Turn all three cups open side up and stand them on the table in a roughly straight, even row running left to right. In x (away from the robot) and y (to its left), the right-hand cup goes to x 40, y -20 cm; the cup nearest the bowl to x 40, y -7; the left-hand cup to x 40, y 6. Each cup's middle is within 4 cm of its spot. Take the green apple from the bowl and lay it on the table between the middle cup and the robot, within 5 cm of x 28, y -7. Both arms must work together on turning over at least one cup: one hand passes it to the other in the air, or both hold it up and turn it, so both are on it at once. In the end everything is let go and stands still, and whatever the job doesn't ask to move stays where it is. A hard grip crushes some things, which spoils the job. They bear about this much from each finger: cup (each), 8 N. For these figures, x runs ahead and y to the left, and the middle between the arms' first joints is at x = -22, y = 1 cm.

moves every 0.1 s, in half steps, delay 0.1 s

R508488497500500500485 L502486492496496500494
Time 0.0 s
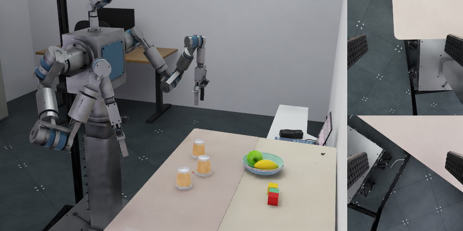C520 R450675622522598498526492404093e397650597 L534686807498600500463499407092e500654839

R517476492500500500485 L502468486493494501494
R539460503501500498490e542462487 L506438468485488504495
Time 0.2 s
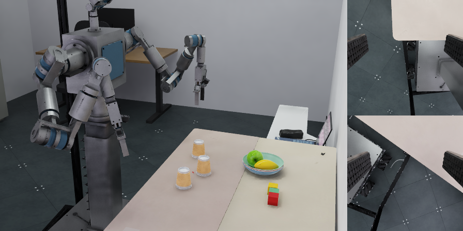C520 R451673621522598498525492404083e399648597 L534684805498600498465497406090e500653837

R559450517501498494500e556454489 L509414453476482504500e539450479
R574462546502494490500 L515398441471480504500e543440483
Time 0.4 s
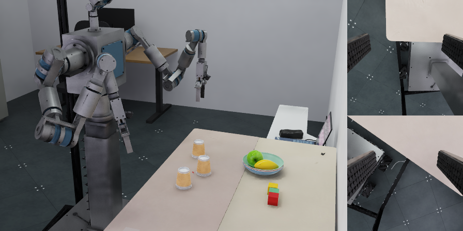C520 R456669622523597499526493404077e404645596 L535677801497599490471490405087e503650834

R580480575506494487500 L516394437473482505500
R579490586507492486500 L521404419471482504500
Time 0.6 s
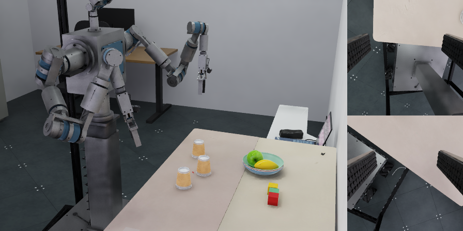C520 R466665631528596502528494404077e413642599 L537663792496597477482477404087e508642830

R577494589507492486500 L522416406471480504500e525450474
R575498590506494487500 L528444394473480505500e514470489
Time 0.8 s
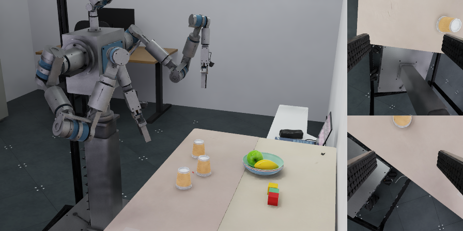C520 R473664638532595505530495405077e417643603 L539656784496595469488468406087e510638826

R574500592506494487500 L531470387474480503500
R573504594509492486500 L529490381471478504500
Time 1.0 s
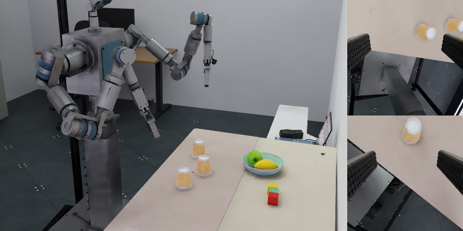C520 R481664648536593508532496405077e422644608 L542651772498591458497458409087e511636824

R571508593509492486500 L526504380471480504500
R568514596507494486500 L507516391473480505500
